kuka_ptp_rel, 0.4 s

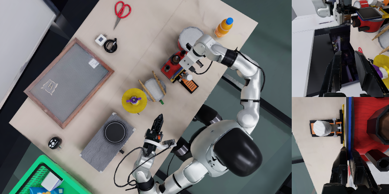R joints -85 -61 77 22 26 19 80, 329 -166 142, -1 26 -97, 100 5 0, 6. L joints -4 71 25 -27 -10 -38 -50, 231 104 287, 47 -85 -25, -5 26 -96, 20. Camera 257 149 1194, 7 -6 -100, -66 -75 0

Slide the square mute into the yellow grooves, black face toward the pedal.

R: PTP_REL {A1 -2.40, A2 -0.34, A3 4.33, A4 0.55, A5 2.91, A6 -1.42, A7 -1.41}
R: GRIP(0.0)
L: GRIP(20.8)
